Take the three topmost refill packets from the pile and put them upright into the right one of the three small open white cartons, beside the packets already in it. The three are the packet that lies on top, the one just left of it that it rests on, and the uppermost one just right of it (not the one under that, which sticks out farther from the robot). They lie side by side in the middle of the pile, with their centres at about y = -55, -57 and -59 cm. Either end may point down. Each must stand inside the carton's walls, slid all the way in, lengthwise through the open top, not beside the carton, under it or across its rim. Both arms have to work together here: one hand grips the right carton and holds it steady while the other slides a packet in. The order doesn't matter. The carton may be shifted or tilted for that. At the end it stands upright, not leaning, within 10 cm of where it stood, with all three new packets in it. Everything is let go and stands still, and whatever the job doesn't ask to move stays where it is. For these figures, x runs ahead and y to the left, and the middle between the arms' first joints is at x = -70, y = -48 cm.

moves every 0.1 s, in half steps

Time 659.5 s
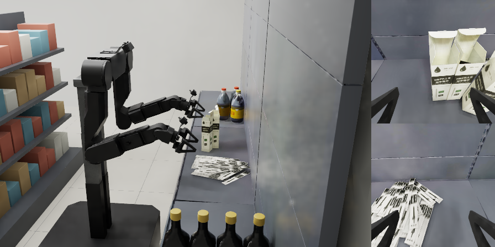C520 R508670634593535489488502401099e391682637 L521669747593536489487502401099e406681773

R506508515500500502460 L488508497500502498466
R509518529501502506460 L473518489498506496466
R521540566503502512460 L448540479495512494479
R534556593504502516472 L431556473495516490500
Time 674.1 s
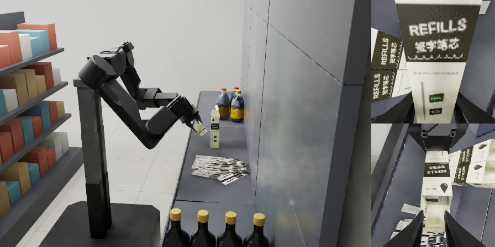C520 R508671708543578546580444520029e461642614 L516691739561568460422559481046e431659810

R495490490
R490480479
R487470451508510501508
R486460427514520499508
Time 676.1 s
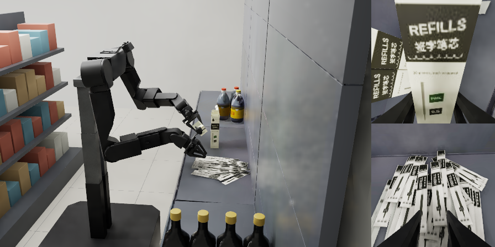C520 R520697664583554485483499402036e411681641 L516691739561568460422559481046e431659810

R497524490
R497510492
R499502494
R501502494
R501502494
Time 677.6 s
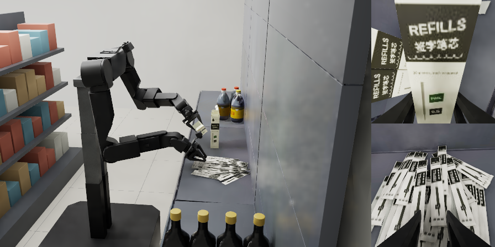C520 R520701663583554488485501401036e410681639 L516691739561568460422559481046e431659810

R497516488498496502500
R499516490500494500500
R496514484
R495518486
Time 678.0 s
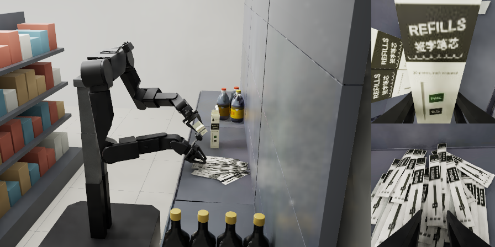C520 R520703661584553490487501401036e409681638 L516691739561568460422559481046e431659810

R496520496
R498520496
R496520496
R498520498
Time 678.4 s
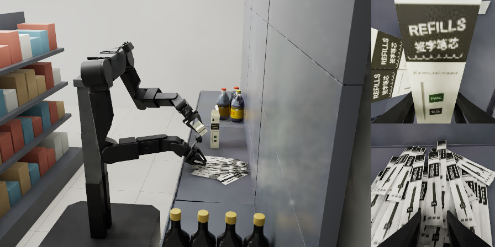C520 R520705661584553490488501401036e409681638 L516691739561568460422559481046e431659810

R496520498
R496520498
R496516500
R496520500
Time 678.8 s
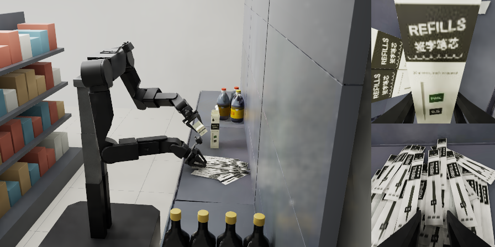C520 R520707661585552490487501401036e409681638 L516691739561568460422559481046e431659810

R496524500
R500500500500500500500
R500500500
hold
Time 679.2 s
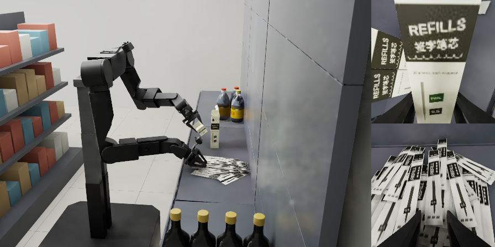C520 R520707661585552490487501401036e409681638 L516691739561568460422559481046e431659810

hold
R500500500500500500483
R500500500500500500483
R500500500500500500491
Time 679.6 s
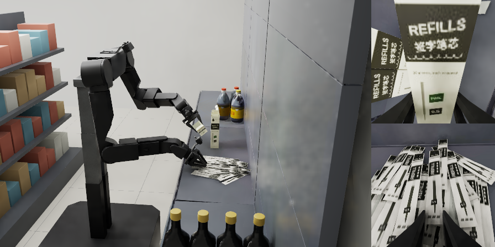C520 R520707661585552490487501401024e409681638 L516691739561568460422559481046e431659810

hold
R500500500500500500495
R500500500500500500495
R500500500500500500506
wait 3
R500484498
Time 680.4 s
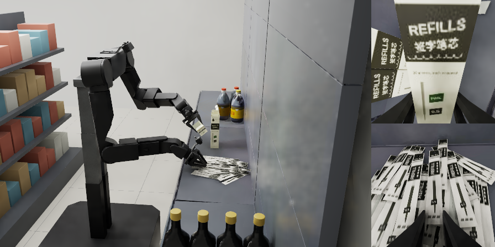C520 R520707661585552490487501401024e409681637 L516691739561568460422559481046e431659810

R500468498
R496432498492484497500
R494400499483470494500
R487378491469452489500
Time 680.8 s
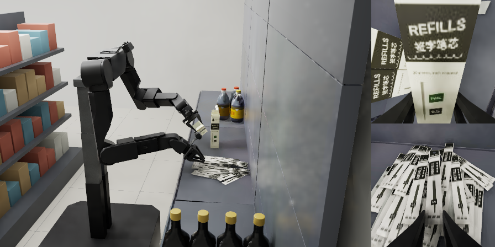C520 R518701661582556496497497400024e408680632 L516691739561568460422559481046e431659810

R483376496461438488500
R482372500458430486500
R482372500463430488500
R478378502461430490500
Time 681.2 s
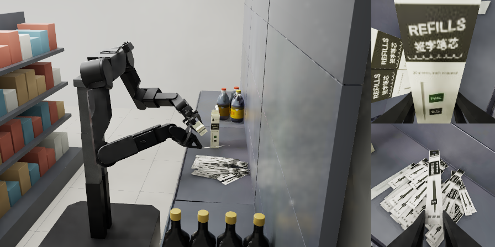C520 R512681660578558523547468418024e414665603 L516691739561568460422559481046e431659810

R475382507461430490500
R474384505461430490500
R474388503459430492500
R474392501459432492500
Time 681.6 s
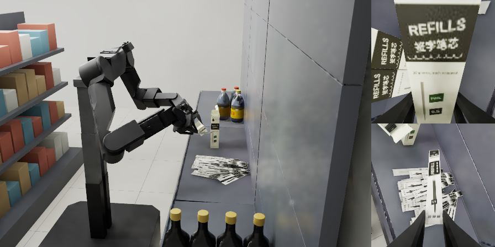C520 R506662661562567541579451462024e425644585 L516691739561568460422559481046e431659810

R476394503459432492500e568392457
R475410507461436494500
R485420510467444493500
R496470521477466496500
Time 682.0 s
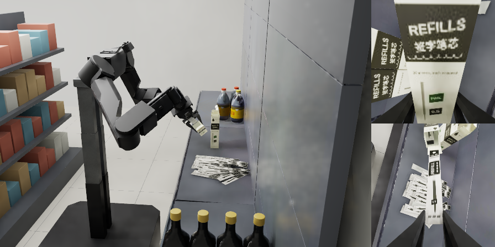C520 R500645663545576547583445512024e438627581 L516691739561568460422559481046e431659810

R510508533488486497500
R502536542494494503500
R499530544500494502500
R502518520
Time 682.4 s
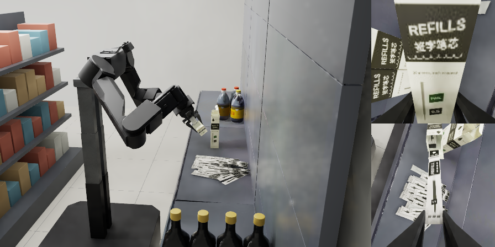C520 R501649669543578546582445517024e444627584 L516691739561568460422559481046e431659810

R501512506
R500504504
R500504504
R500504504
R500504504
R500504504
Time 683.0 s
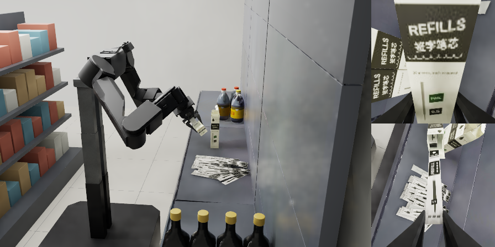C520 R502649669543578545582445517024e444628585 L516691739561568460422559481046e431659810

hold
hold
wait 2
R501504506
R501506512
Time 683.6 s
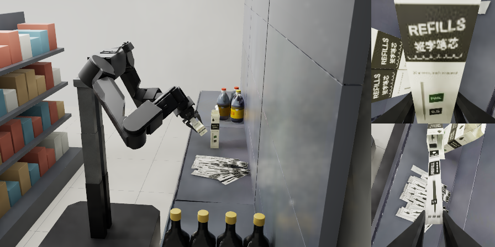C520 R502650670543578546582445517024e444628585 L516691739561568460422559481046e431659810

R500506516
R499506514
R501506510
R501506510
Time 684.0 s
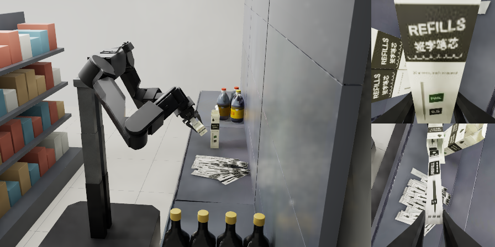C520 R502651673542578546582445518024e446630587 L516691739561568460422559481046e431659810

R501506512
R501506512
R501508512
R503508512
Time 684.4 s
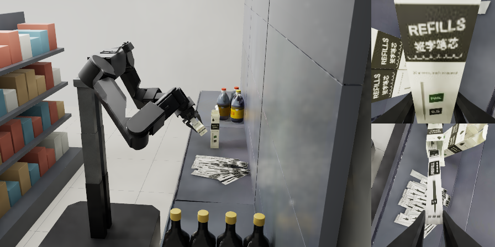C520 R502652675543578546582445517024e447631589 L516691739561568460422559481046e431659810

R501508510
R501508512
R501508510
R501508512
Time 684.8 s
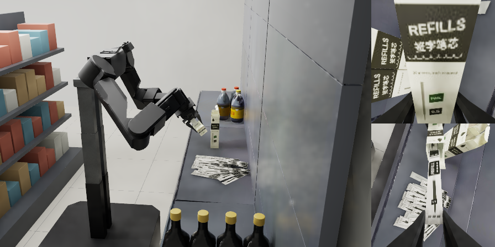C520 R503653677542578546582445518024e448632591 L516691739561568460422559481046e431659810

R501506512
R503508512
R501508510
R501508510
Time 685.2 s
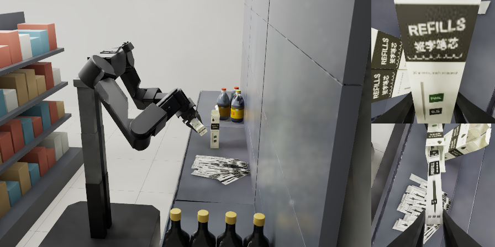C520 R503654680543578546582445517024e449634592 L516691739561568460422559481046e431659810

R501508510
R501506512
R501508512
R503508512
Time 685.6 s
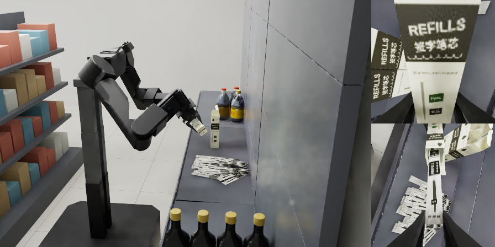C520 R504656682543578546582445518024e450635594 L516691739561568460422559481046e431659810

R501506506
hold
hold
hold
R503506510
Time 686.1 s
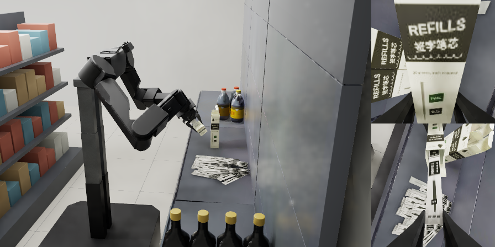C520 R504656683543578546582445517024e451636596 L516691739561568460422559481046e431659810

R504514522
R505530550
R507540570
R509548582
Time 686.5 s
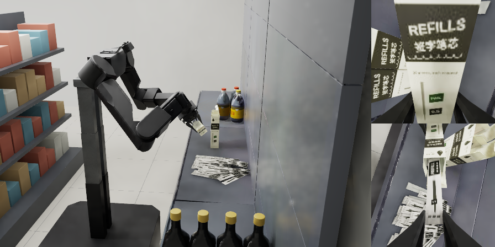C520 R506662692544578545581444517024e454640603 L516691739561568460422559481046e431659810

R511548581
R510544571
R509542563
R506528542
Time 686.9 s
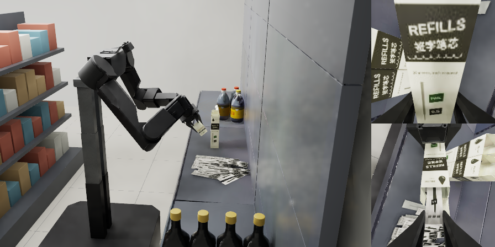C520 R508670706543578546581445517024e458646614 L516691739561568460422559481046e431659810

R505518524
R503508508500502502514
R502504502500502502505
R498500504
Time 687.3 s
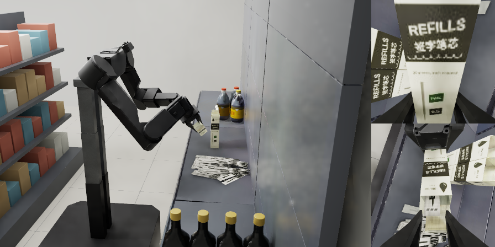C520 R509672708543578545582445517031e459647617 L516691739561568460422559481046e431659810

hold
hold
hold
hold
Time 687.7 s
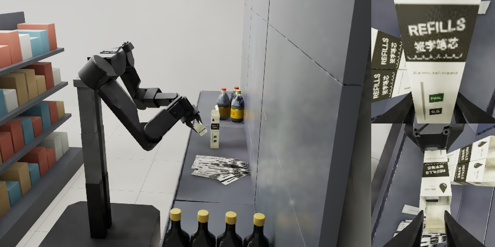C520 R509672708543578545582445517029e459647617 L516691739561568460422559481046e431659810

R495490490
R490480479
R485470455506508499508
R487460433512518495508
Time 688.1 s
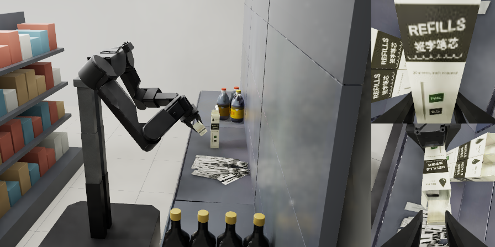C520 R508669703544578545583446512034e455648614 L516691739561568460422559481046e431659810

R497488416524540495505
R505514417534554496500
R505536415536562498500
R509536413538566498500
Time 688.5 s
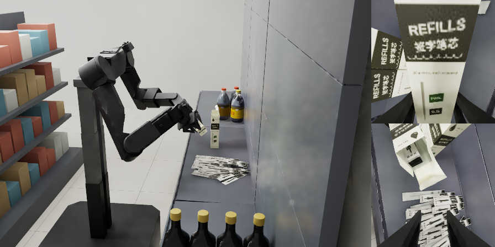C520 R511674687562567540578449465036e437658607 L516691739561568460422559481046e431659810

R513528414538566496500
R515530414538566496500
R515530430538566496500e409562552
R516534446540568498500e424566580
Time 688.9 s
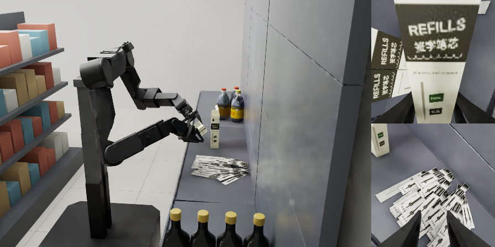C520 R514680670580557521547463420036e417670613 L516691739561568460422559481046e431659810

R514542484542568500500
R514550499538568502500
R512552519540564502500
R512554521538562500500
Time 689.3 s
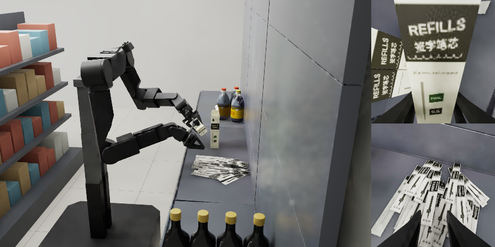C520 R518688670585552496502489401036e409680637 L516691739561568460422559481046e431659810

R509560511526544503500
R505568506517528504500
R501554492504514504500
R497546488501506506500e504498483
